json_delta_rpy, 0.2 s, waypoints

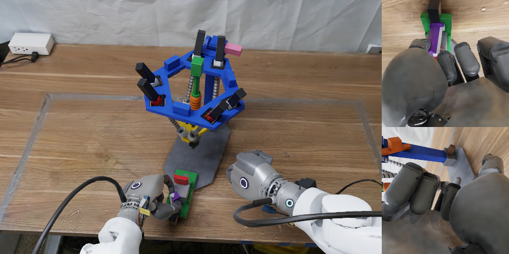R 424 -121 158, 76 -27 -59, -38 -92 -7, 54, tips -36 -135 237, -33 -200 239, -7 -141 131, 15 -145 126, 32 -144 124. L 378 63 82, 18 -40 -90, 89 46 -2, 16, tips -46 148 235, -46 173 236, -18 134 146, 1 139 144, 16 150 121. Camera 2 10 853, 61 3 -79, 5 -100 1

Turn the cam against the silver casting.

{"right": {"position": {"x": 0.1, "y": -0.2, "z": 0.1}, "grip": 0.59, "thumb": {"thumb_x": 0.0, "thumb_y": -0.1, "thumb_z": 0.0}, "index": {"index_x": 0.1, "index_y": 0.3, "index_z": 0.0}, "ring": {"ring_x": 0.0, "ring_y": -0.1, "ring_z": -0.1}, "little": {"little_x": 0.0, "little_y": 0.1, "little_z": 0.2}}, "left": {"position": {"x": 1.9, "y": 5.1, "z": -0.1}, "rotation": {"roll": 0.6, "pitch": -0.4, "yaw": -9.1}, "grip": 0.00, "thumb": {"thumb_x": 0.0, "thumb_y": -0.1, "thumb_z": 0.0}}}
